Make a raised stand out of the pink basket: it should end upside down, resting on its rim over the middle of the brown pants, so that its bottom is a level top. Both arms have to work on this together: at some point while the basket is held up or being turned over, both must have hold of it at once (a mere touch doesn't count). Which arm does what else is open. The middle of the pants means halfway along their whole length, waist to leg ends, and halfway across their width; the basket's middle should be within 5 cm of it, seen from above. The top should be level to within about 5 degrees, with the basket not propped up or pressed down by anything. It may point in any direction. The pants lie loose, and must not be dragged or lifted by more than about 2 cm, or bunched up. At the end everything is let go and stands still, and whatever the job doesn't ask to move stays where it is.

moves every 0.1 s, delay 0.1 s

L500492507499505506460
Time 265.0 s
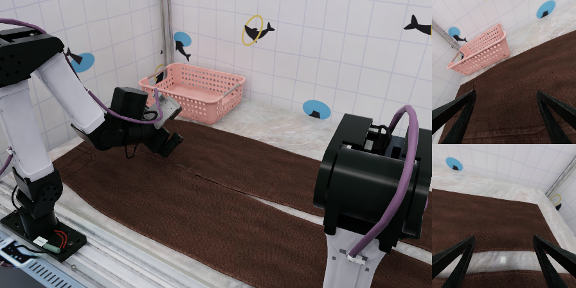C532 R584637411553543573584481450093 L468635488545539581571539442093

L499483513497510513460
L500474520497514518476
L503464522497518519500
L503471518495521522500
L500483514493522525500
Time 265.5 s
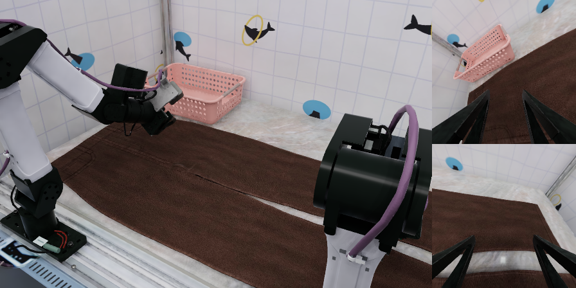C532 R584637411553543573584481450093 L467626498546548575557548434050

L498487512492522525500
L498490513491523525500
L498495515490522526500
L497499516490522526500
L496501515490522526500
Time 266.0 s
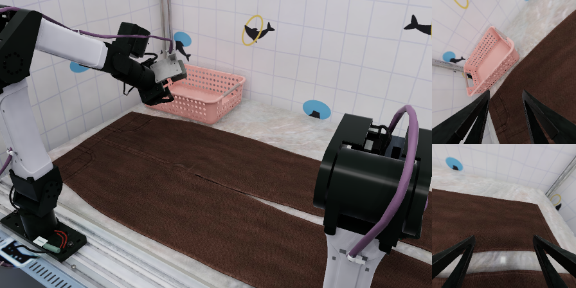C532 R584637411553543573584481450093 L467617509545564562527556422050

L494502516490522526500
L493505518489522525500
L492508518489522525500
L491513517489521525500
L490516515489521525500
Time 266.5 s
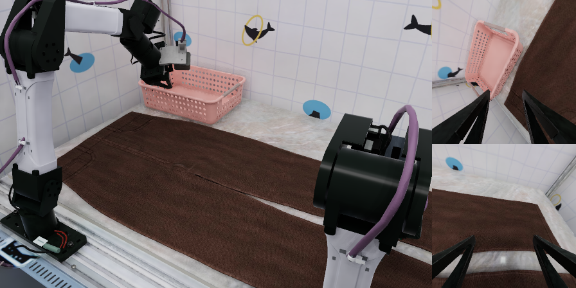C532 R584637411553543573584481450093 L467615522536580548493554416050

L490519515489521525500
L488520516489520525500
L486518507491514520500
L484521502491511518500
L484522499491509517500
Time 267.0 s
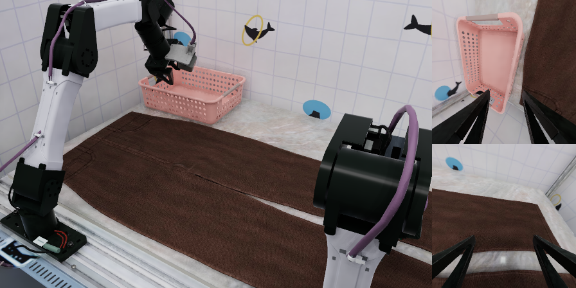C532 R584637411553543573584481450093 L468619531526590535464543417050

L487519505493509515500
L487518503494506512500
L487519498493504510500
L488516497494502508500
L490515499495502506500
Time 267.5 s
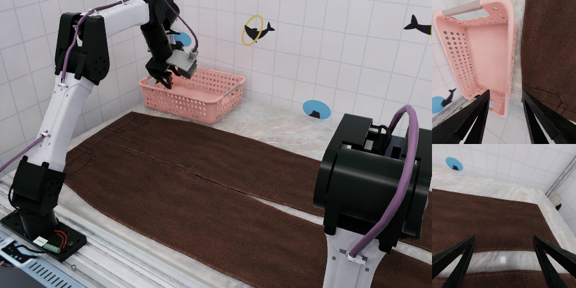C532 R584637411553543573584481450093 L467623534521593532455538419050

L490516500496501505500
L491516501496501505500
L491516502496501505500
L491516502496501505500
L490513500497500504500
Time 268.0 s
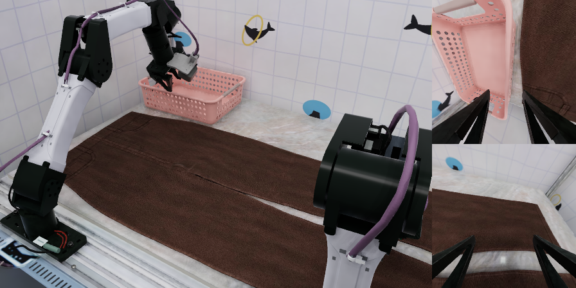C532 R584637411553543573584481450093 L468626535520593530454536419050

L490509499497500504500
L490507498497500504500
L490507498497500504500
L490507498497500504500
L490507498497500504500
L490507498497500504500
L492506498497500503500
L494505498498500502500
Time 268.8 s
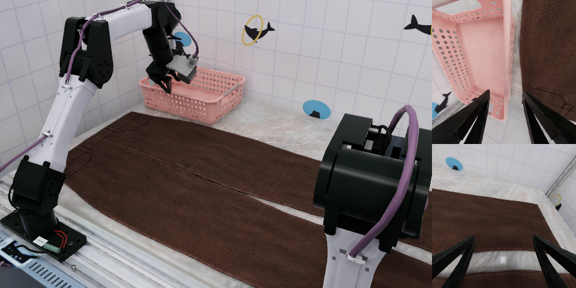C532 R584637411553543573584481450093 L466627536518594530453535419050

L497503498
L499502498
L499502498
L499502498
L499502498
L499502498
L499502497
L499502498
L499502497
L499502497
L499502497
L502513502
L504523506
L503524505
L505528508
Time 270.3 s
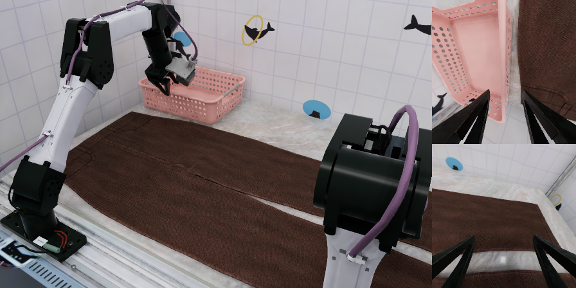C532 R584637411553543573584481450093 L466631536517595528452532418050

L506525509
L507523511
L506520509
L506519508
L506517507
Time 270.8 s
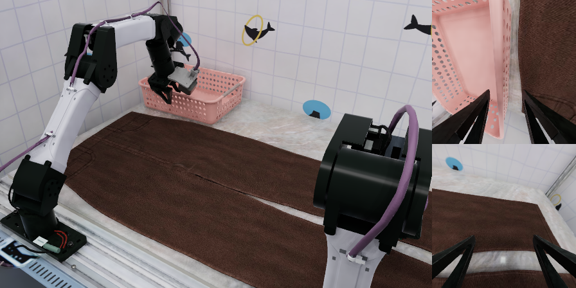C532 R584637411553543573584481450093 L466638538516595527452531418050

L506516507
L506516506
L505516506
L505516506
L505515505
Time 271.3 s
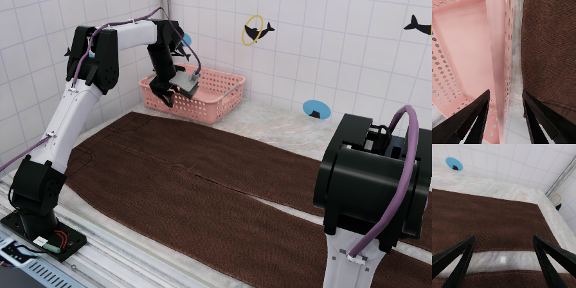C532 R584637411553543573584481450093 L467641540516595527452532418050

L505512504
L504509503
L504507502
L504507502
L504507502
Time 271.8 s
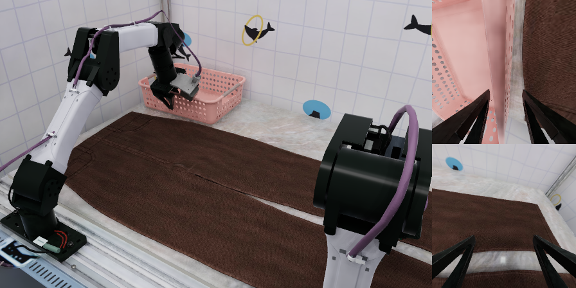C532 R584637411553543573584481450093 L467642540516595527452532418050

L504506502
L504506502
L504506502
L504506502
L504506502
L503506501
L503506500
L502504500
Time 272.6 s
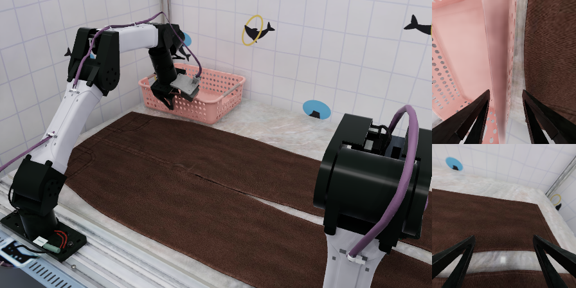C532 R584637411553543573584481450093 L467643540517595528452533418050

L502502500
L502501499
L502501499
L502501499
L502501499
L502500499
L502500499
L502500499
L502500499
L502500499
L502500499500501500460
L502500499500501500460
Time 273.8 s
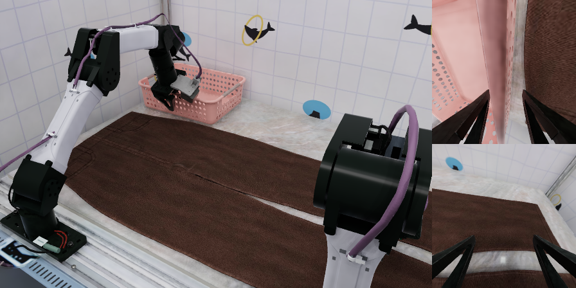C532 R584637411553543573584481450093 L467644541517595528453533418030

L502500499500500500470
L502500499499500500488
L502499500500500500495
L502498500500500500495
L502498499500500500495
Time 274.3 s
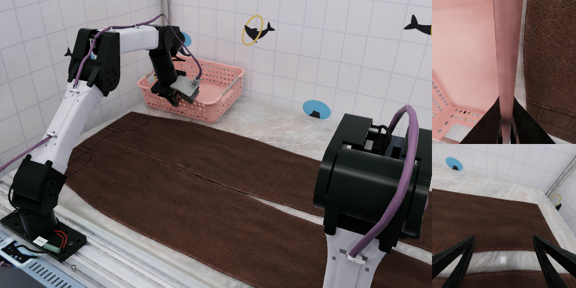C532 R584637411553543573584481450093 L467644541516595528452532418006

L502498500
L501498500
L501498500
L502498500
L502498500
L502498500
L501498500
L502498500
L501498500
L501498500
hold
L501498500
L501498500
R489485501500496502479 L501483499500500499495
R478470502500493504479 L501468498500500498495
R470456502501490505489 L503451492501502495495
R465448506502487507500 L506436487503503491495
R463455505500487509500 L510429477505506484495
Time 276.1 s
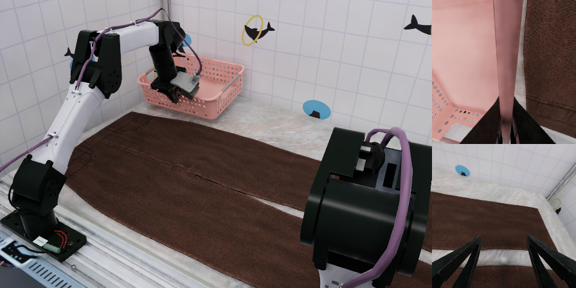C532 R578624411548540578588484454073 L467641540516595526452530418006

R471479501496490508500 L511431480506506484495
R469482500495490509500 L516416478510508477495
R478492498495493507500 L517424492513506479495
R473475501498491507500 L519427483513508476495
R469462502501489507500 L522427478514509473495
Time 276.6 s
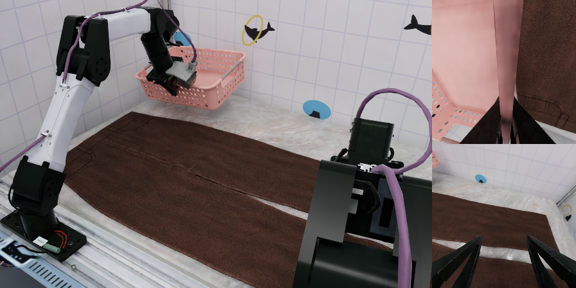C532 R569616412537547580593489464073 L469629531528593524453535419006

R465454504501488507500 L524429470514510471495
R474466502501491506500 L522431482515508474495
R475473500499491506500 L525430484516508473495
R477482497498492506500 L526436487516507474495
R472472499499491507500 L526442474514508473495
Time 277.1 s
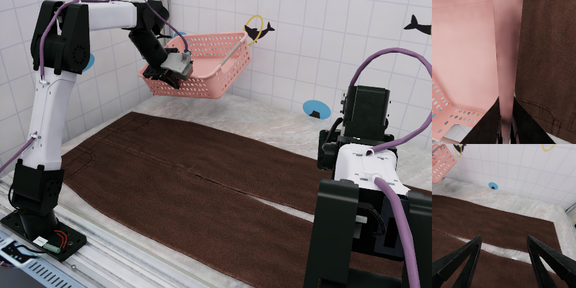C532 R560604413526548584596494474073 L472620520546585525455547424006

R469462501502490507500 L528441467514508471495
R471462500502490506500 L527439470515508472495
R470462499502490506500 L532435468516509470495
R469464499501490507500 L535434466517510469495
R471466499501490506500 L532439466515510470495
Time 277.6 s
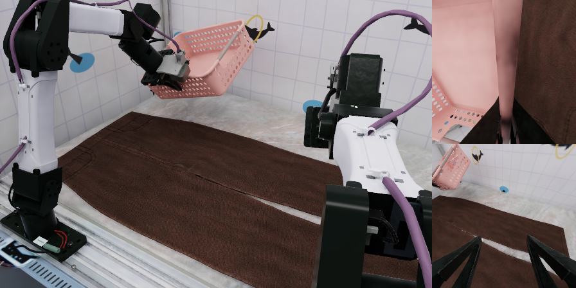C532 R550590415513547587599500486073 L477616506564572526464558427006

R471466500500490507500 L531440463515511470495
R470468500499490507500 L531440463516511469495
R471473501498491507500 L529442464516510470495
R470473501498490507500 L529440461516511469495
R470473501498490507500 L529438460517511468495
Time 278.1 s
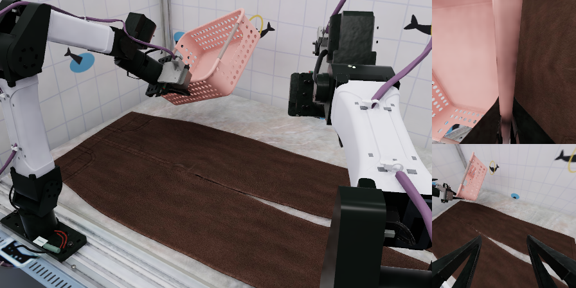C532 R541578417502546589600506495073 L483613493577558525472567431006

R472474501498490506500 L526439462517511470495
R470472502499490506500 L526438459517511469495
R468471502498490507500 L526437458517511468495
R470474502498491507500 L522440459517510469495
R470473503498490507500 L521439457517511469495
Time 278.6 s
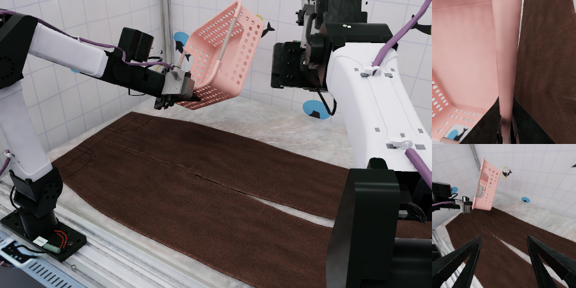C532 R531566419490546588599511506073 L490611479589540523482575436006

R470474503498490507500 L520437456518511467495
R471476504498490506500 L518437458517510468495
R471478505498491506500 L516437459517509470495
R474482505498493505500 L512437464517507472495
R476484505498494504500 L509438468516505474495
